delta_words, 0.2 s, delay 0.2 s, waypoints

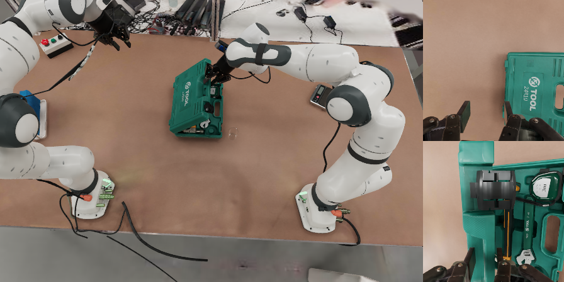R 5 944 728, -57 82 -9, 82 57 -2, 31. L -347 768 771, 30 95 9, 95 -31 0, 49. Camera 1172, 2 91 41, 100 -2 0

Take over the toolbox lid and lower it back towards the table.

R left 49 up 33 near 2 tipaway 0 close 1 L right 50 down 20 near 36 tipaway 2 tipright 5 open 1
